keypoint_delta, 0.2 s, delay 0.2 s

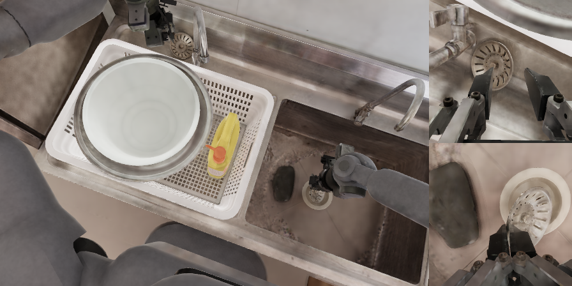R 364 993 137, 0 100 0, 97 0 -23, 5. L -115 762 538, 17 98 13, -98 17 -4, 33. Camera 1078, 3 96 28, 100 -3 0

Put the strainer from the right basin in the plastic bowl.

R474450511505500509495500513 L495528520507499501498500502
